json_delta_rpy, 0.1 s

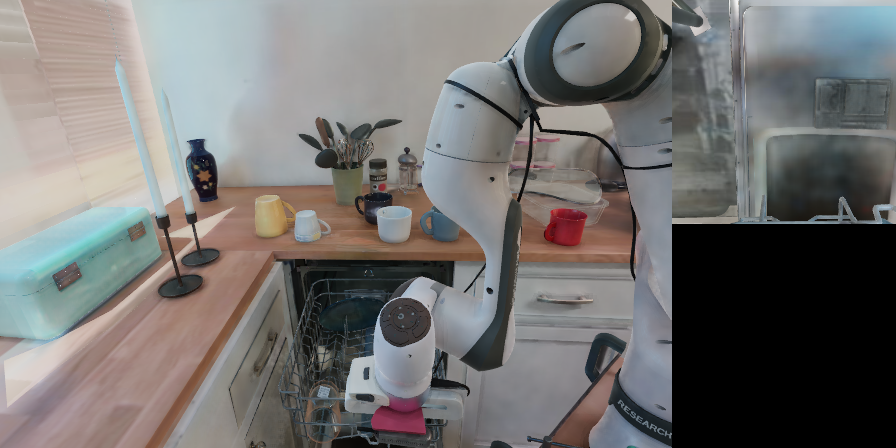R 298 228 -166, 18 -18 -97, 71 70 0, 0. Camera -39 591 473, 75 -54 -39, -61 -79 -6

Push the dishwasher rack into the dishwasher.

{"arm": {"position": {"x": 0.8, "y": -0.6, "z": -3.5}}}
